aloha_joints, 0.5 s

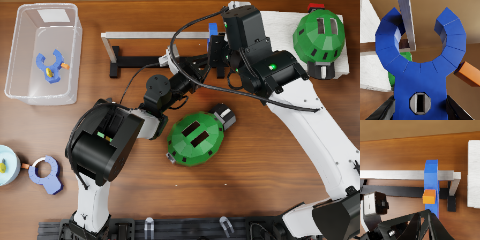R joints 25 93 89 -40 9 22, 424 -72 269, 70 18 -69, 6 -98 -19, 10. L joints -27 122 52 73 22 -87, 437 -58 163, 64 -77 6, -8 1 100, 42. Camera 30 32 894, 31 -1 -95, -2 -100 0
[-0.471, 2.131, 0.908, 1.280, 0.380, -1.512, 0.45, 0.435, 1.629, 1.560, -0.690, 0.161, 0.385, 0.10]

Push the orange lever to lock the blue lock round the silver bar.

[-0.445, 2.190, 0.975, 1.266, 0.410, -1.504, 0.00, 0.422, 1.694, 1.469, -0.578, 0.145, 0.374, 0.10]
